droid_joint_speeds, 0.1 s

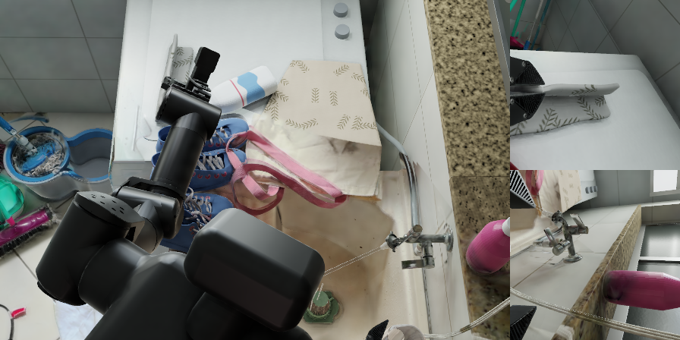R joints 72 -9 -7 -146 -7 -7 4, 264 -237 300, 95 12 -28, 13 -99 3, 103. L joints -31 8 17 -61 -20 50 16, 552 557 96, 40 66 -63, 40 -75 -53, 9. Camera -119 -140 1446, 38 25 -89, 55 -84 0

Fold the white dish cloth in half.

[0.00, 0.00, 0.00, 0.00, 0.00, 0.00, 0.00, 0.00, -0.18, 0.12, -0.35, 0.53, 0.35, -0.20, 0.42, 1.00]
